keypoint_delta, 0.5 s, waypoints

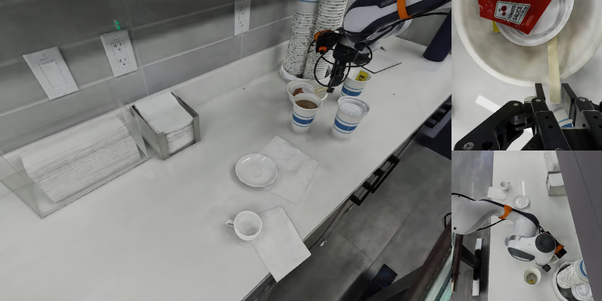R 396 506 792, -4 100 0, 30 1 95, 24. Camera 574, 1 73 68, 100 -1 0

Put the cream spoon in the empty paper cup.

R498504504502500505500500497
